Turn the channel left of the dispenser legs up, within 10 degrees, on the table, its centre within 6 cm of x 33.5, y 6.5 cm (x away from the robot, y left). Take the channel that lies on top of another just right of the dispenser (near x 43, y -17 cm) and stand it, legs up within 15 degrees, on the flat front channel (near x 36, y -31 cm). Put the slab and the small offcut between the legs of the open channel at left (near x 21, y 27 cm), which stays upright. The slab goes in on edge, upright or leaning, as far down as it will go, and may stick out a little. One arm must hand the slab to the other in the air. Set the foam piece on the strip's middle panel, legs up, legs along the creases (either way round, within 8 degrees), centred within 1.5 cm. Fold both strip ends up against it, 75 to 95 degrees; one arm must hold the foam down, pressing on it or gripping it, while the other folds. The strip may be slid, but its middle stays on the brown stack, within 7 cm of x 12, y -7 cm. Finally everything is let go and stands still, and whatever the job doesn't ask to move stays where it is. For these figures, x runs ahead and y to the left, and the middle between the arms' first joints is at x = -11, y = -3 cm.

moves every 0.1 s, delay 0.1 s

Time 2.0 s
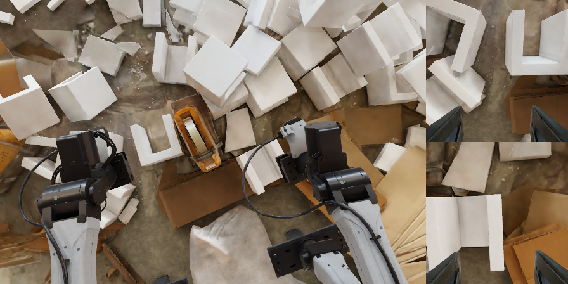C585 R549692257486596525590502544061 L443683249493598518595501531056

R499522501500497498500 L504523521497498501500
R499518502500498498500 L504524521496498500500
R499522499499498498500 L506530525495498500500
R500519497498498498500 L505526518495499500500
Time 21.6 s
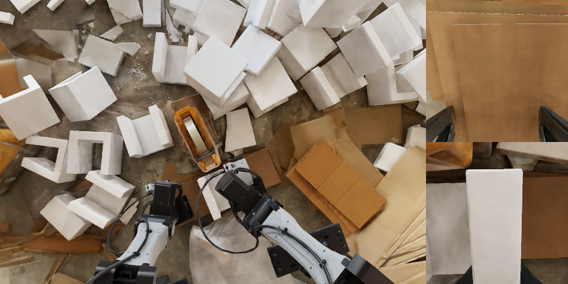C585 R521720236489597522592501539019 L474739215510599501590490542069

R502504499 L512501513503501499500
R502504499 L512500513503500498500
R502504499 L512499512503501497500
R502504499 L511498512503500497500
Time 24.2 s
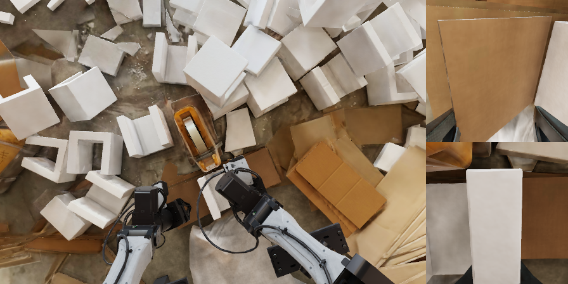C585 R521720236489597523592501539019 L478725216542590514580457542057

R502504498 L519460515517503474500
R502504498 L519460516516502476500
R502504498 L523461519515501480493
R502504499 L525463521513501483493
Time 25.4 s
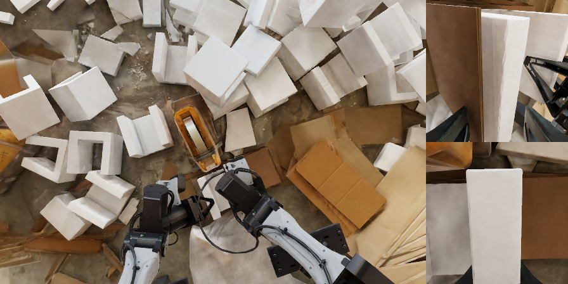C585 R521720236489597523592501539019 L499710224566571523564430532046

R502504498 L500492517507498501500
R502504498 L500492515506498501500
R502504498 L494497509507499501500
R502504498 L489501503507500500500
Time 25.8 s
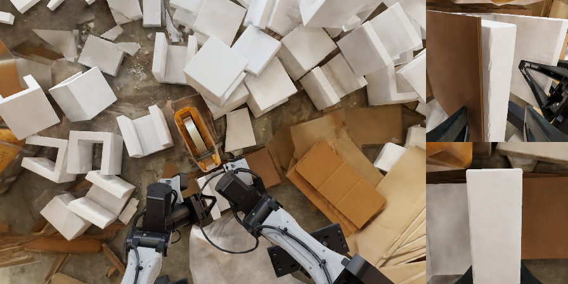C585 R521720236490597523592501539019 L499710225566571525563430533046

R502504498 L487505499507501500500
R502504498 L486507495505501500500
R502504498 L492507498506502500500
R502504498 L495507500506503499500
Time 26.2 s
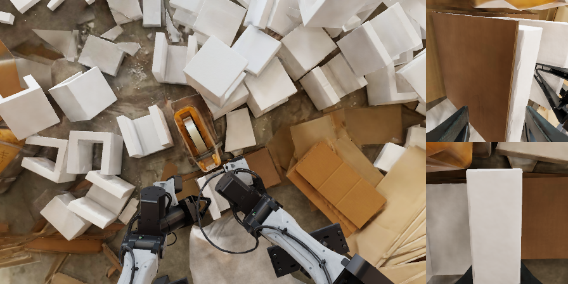C585 R521720236490597523592501539019 L494713223564572527564431534046

R502504498 L497509500505503499500
R502504498 L496511499504502500500
R502504498499500499532 L495510498503501501500
R502504499499500499532 L495509498
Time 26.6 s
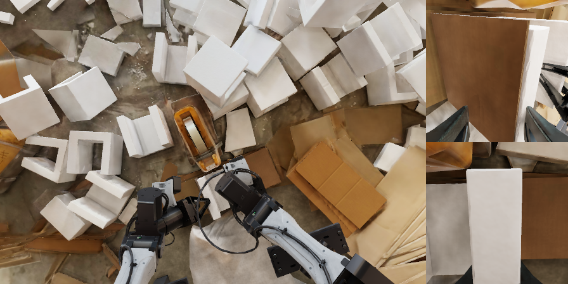C585 R521720236489597523592501539024 L494714223568568528561427530046

R502503498499500499526 L495509497500501503500
L495509497500500504500
R499497501 L495508497500500504500
R499497501 L495508497499500504500
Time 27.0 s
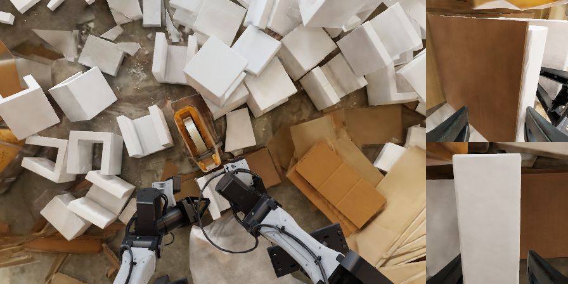C585 R521722235491597522592500539049 L494714223568567529561426529046

R499497501 L495508497499500504500
R502484499499499500500 L495508497498500504500
R504470496498499499500 L496507497498499503500
R504457497498498499500 L496507496497499503500
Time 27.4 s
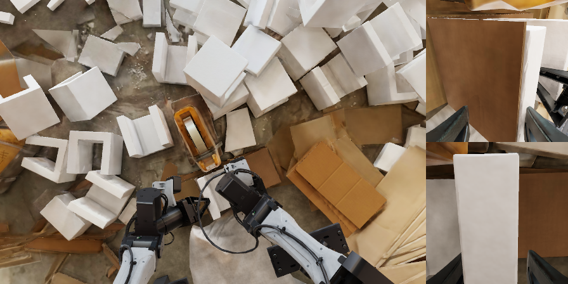C585 R522719235491597522592500539049 L494714223568567529561426527046

R503452498497496499500 L496507496497498503500
R506454496495494498500 L496507496497498503500
R522470501492493497500 L496508496497498503500
R535483507489493498500 L496508496497498504500
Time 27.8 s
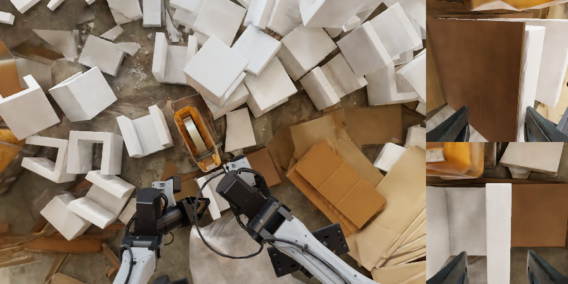C585 R521704237487597522591503542049 L494714223569567529561425526046

R543493511487493498500 L495508496497498504500
R535505512488492500500 L495508496497498504500
R525515514490491502500 L495508496497498504500
R521525516491492502500 L495508496497498504500
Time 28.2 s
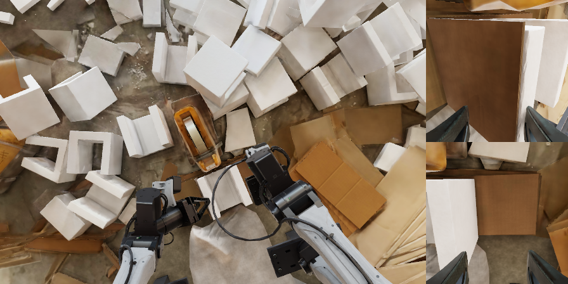C585 R535705242490599511592505539049 L494714223569567529561425526046

R512520513494493502500 L495508496497498504500
R507523514497494503500 L495508496497498504500
R504528514497495503500 L496508496497498504500
R506538515496497503500 L496508496497498504500
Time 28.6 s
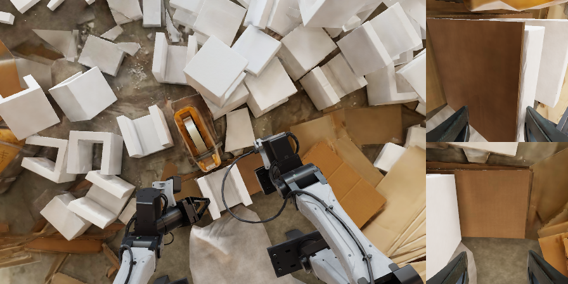C585 R540712246490599505591507542049 L494714223569567529561425526046

R505532511496498502500 L495508496497498504500
R504531511497498503500 L495508496497498504500
R503530511498498503500 L495508496497498504500
R504532510497499502500 L496508496497498504500
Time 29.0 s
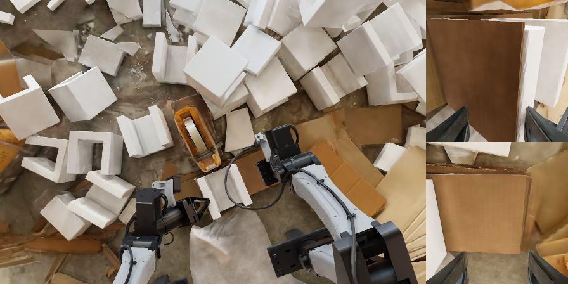C585 R542723249490600499591509541049 L494714223569567529561425526046

R503528509497499502500 L496508496497498504500
R500517509499498503500 L495508496497498504500
R498513508500498503520 L495508496497498504500
R496511506501499503520 L495508496497498504500
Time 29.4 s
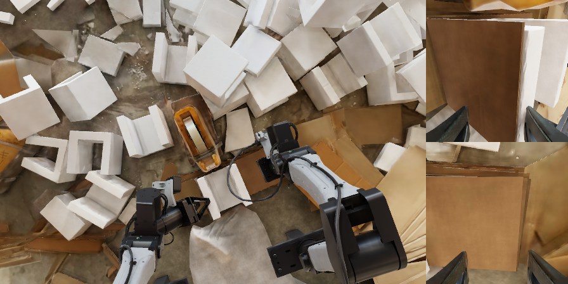C585 R544731250491599496591510540058 L494714223569567529561425526046

R496513503499499502511 L495508496497498504500
R496513501 L495508496497498504500
R496512499 L496508496497498504500
R496511499 L495508496497498504500
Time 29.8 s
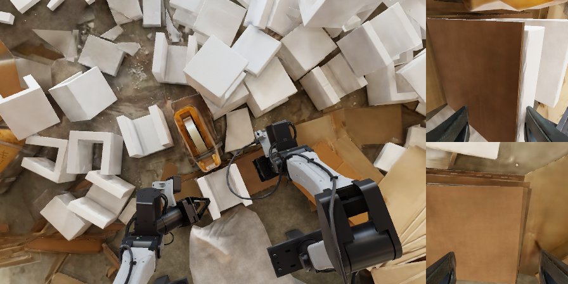C585 R544734251491599496591510541069 L494714223569566529561425526046

R496511499 L495508496497498504500
R497511497 L495508496497498504500
R497509496497500502500 L496508496497498504500
R497507494497500502500 L496507497497498503500
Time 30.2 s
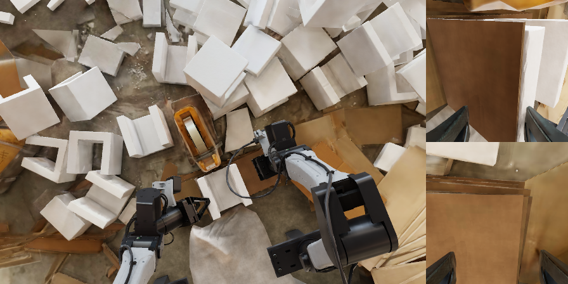C585 R543736252490599498591510541069 L494714223569566530561425526046

R498505494497500501500 L495506498497498503500
R498504494497500501500 L495506498497498503500
R498504494497500501500 L496506497497498503500
R498504493497500501500 L496506497497498503500
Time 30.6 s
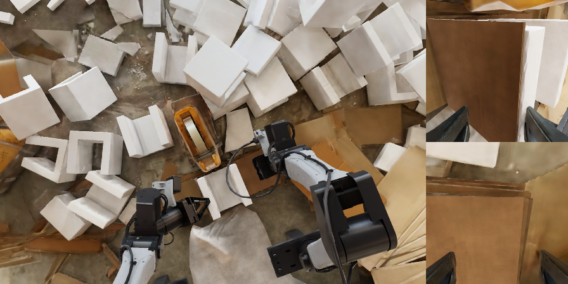C585 R543736252490599497591510540069 L494714223569566530561425526046

R498504494497500501500 L496506497497498503500
R498502496 L496506497497498503500
R499501497 L496506497497498503500
L496506497497498503500
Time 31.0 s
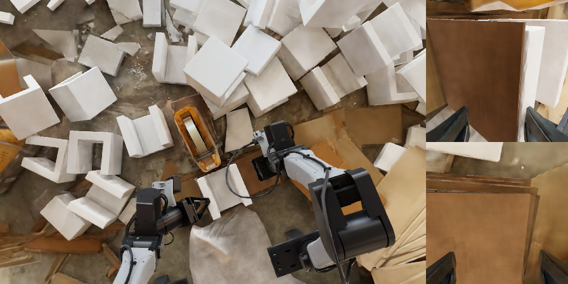C585 R543737251489599495591512540069 L494714223569566530561425526046

L496506497497498503500
L496506497497498503500
L496506497497498503500
R497499502 L496506497497498503500
R493499504499500501500 L496506497497498503500
R491499506 L496506497497498503500
R491498509 L496506497497498503500
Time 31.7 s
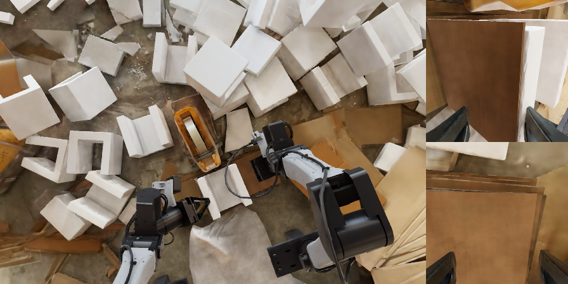C585 R541737251489599494591513540069 L494714223569566530561425526046

R494498507 L496506497497498503500
R497499505 L496506497497498503500
R500502502 L496506497497498503500
R500504502501500500500 L496506497497498503500
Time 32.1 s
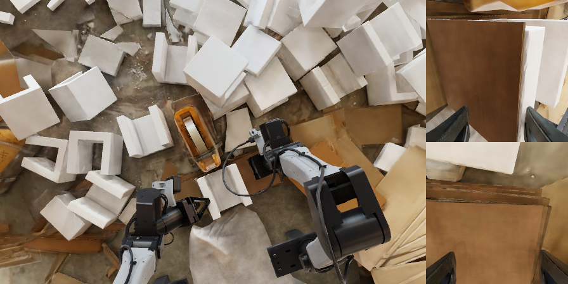C585 R540737251488599494591513540069 L494714223569566530561425526046

R500505502 L496506497497498503500
R500506502 L496506497497498503500
R500506502 L496506497497498503500
R500507502 L496506497497498503500
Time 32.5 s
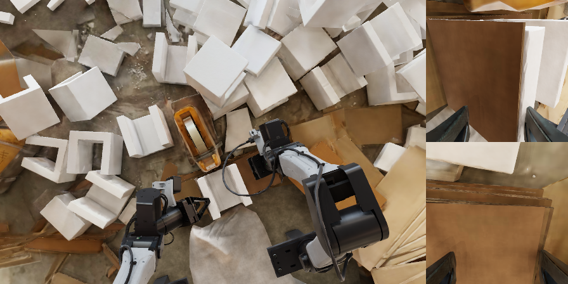C585 R540739251488599494591513540069 L494714223569566530561425526046

R500506502 L496506497497498503500
R500505502 L496506497497498503500
R500505502 L496506497497498503500
R500505502 L496506497497498503500
R500505502 L496506497497498503500
R500505502 L496506497497498503500
R500505502 L496506497497498503500
R500505502 L496506497497498503500
R500505502 L496506497497498503500
R500505502 L496506497497498503500
R500505502 L496506497497498503500
R500505502 L496506497497498503500
R500505502 L496506497497498503500
R500505502 L496506497497498503500
R500505502 L496506497497498503500
R497503502 L496506497497498503500
R494502502 L496506497497498503500
R492502501 L496506497497498503500
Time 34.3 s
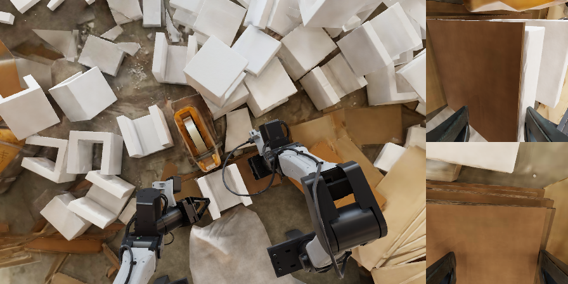C585 R540739251489599494591513540069 L494714223569566530561425526046

R489502500 L496506497497498503500
R489501500 L496506497497498503500
R488500499 L496506497497498503500
R487499499500499504500 L496506497497498503500
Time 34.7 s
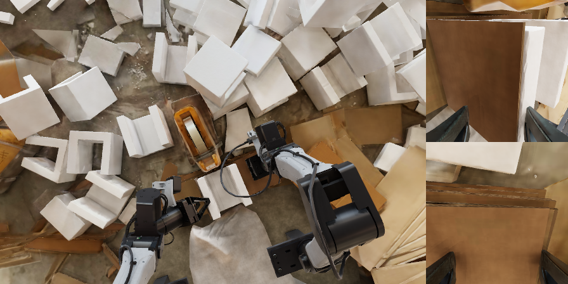C585 R540740251492600495591509540069 L494714223569566530561425526046

R486498498500499504500 L496506497497498503500
R486497498499499505500 L496506497497498503500
R487496498499499505500 L496506497497498503500
R488492498499499506500 L496506497497498503500
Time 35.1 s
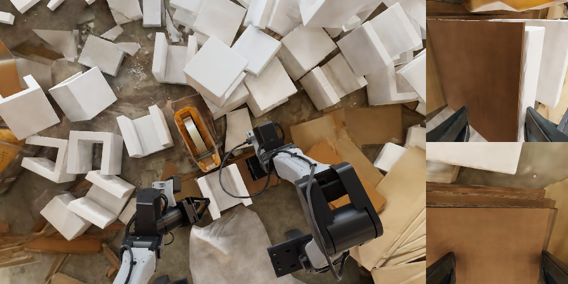C585 R539740251494600496591507540069 L494714223569566530561425526046

R489489498499499506500 L496506497497498503500
R489484498499498506500 L496506497497498503500
R490479498499498506500 L496506497497498503500
R495480501499498506500 L496506497497498503500
R500483504499498506500 L496506497497498503500
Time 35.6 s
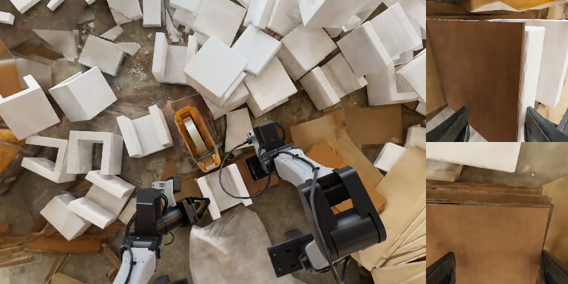C585 R539737251493600496591508540069 L494714223569566530561425526046

R502494506499499506500 L496506497497498503500
R503501507500500505500 L496506497497498503500
R498506506501500503500 L496506497497498503500
R494509504 L496506497497498503500
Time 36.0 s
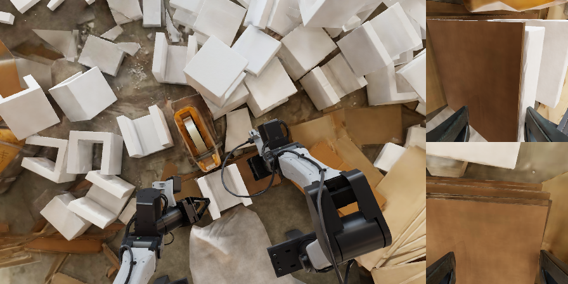C585 R540736251489599494591512539069 L494714223569566530561425526046

R488504500501499502500 L496506497497498503500
R483496498501498503500 L496506497497498503500
R483485497498498511500 L496506497497498503500
R482475496494497519500 L496506497497498503500
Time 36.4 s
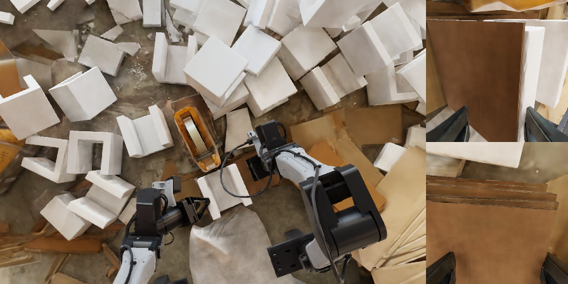C585 R539738250492599494591510540069 L494714223569566530561425526046

R481466496491497527490 L496506497497498503500
R479461495490497531490 L496506497497498503500
R478460495489497533494 L496506497497498503500
R477459494490496533500 L496506497497499503500
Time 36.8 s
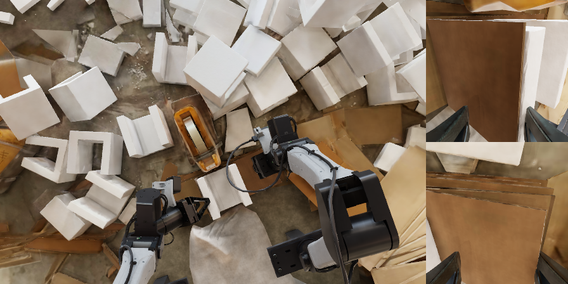C585 R539731250474596486588529537061 L494714223568566530561425526046

R476458494490497533492 L496506497497499503500
R476457493490497533492 L496506498497499503500
R475456492490498532500 L496506498497499503500
R476457491490500530500 L496506498497499503500
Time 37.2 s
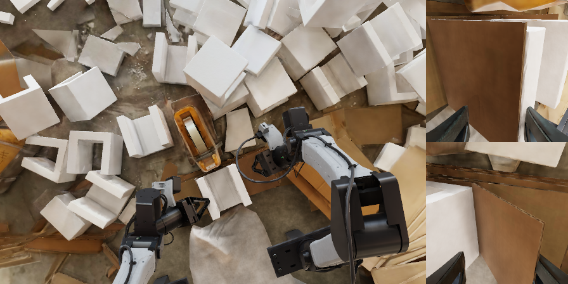C585 R534722249451584476577555533054 L494714223569566530561425526046

R475461490491501524493 L497506498497499503500
R473465489492502520493 L497506498497499503500
R471471488494501514495 L496506498497499503500
R469474488496501509500 L496506498497498504500
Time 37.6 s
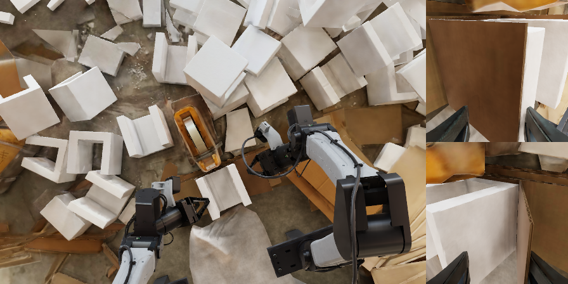C585 R528714246436571470566570527047 L494714223569566530561425526046

R469478489498501505500 L496506498497499504500
R471483489500502503500 L497506498497499504500
R474488491501502502500 L497506498497499503500
R476491492503501502500 L496506498497499503500
